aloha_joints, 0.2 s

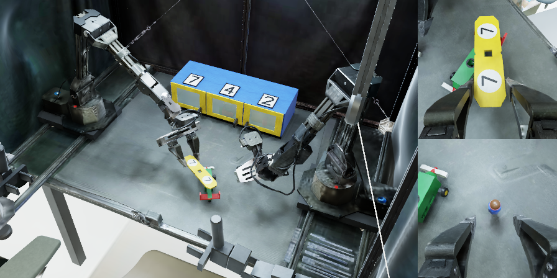R joints 43 -4 58 -64 51 132, -50 -198 61, 45 54 -71, 77 -64 1, 46. L joints -5 14 26 -77 20 90, -115 -28 95, -41 -64 -65, -87 49 7, 40. Camera -963 -468 1076, 67 30 -68, 41 -91 0
[-0.080, 0.252, 0.446, -1.335, 0.353, 1.563, 0.59, 0.742, -0.074, 1.017, -1.119, 0.895, 2.310, 0.68]

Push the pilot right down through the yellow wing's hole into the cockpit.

[0.037, 0.348, 0.316, -1.250, 0.595, 1.672, 0.01, 0.740, -0.070, 1.016, -1.120, 0.898, 2.312, 0.69]
